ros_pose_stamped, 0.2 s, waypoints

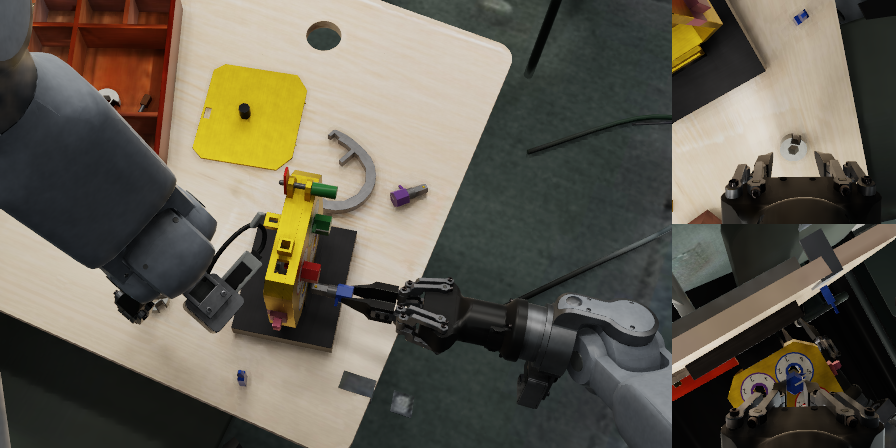R 395 138 81, -19 98 0, -85 -17 50, 19. L 320 356 38, 6 25 -97, -97 26 1, 48. Camera 108 33 1015, 35 15 -92, 40 -92 0
right_pose: {position: {x: 0.3952, y: 0.1384, z: 0.0806}, orientation: {x: -0.412, y: 0.575, z: 0.644, w: 0.292}}
right_gripper: {position: 0.0186}
left_pose: {position: {x: 0.3198, y: 0.3558, z: 0.0381}, orientation: {x: -0.603, y: 0.787, z: 0.083, w: 0.101}}
left_gripper: {position: 0.0478}

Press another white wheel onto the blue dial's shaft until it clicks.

right_pose: {position: {x: 0.3953, y: 0.1384, z: 0.0807}, orientation: {x: -0.411, y: 0.575, z: 0.644, w: 0.292}}
right_gripper: {position: 0.0000}
left_pose: {position: {x: 0.3199, y: 0.3559, z: 0.0332}, orientation: {x: -0.603, y: 0.787, z: 0.082, w: 0.100}}
left_gripper: {position: 0.0485}
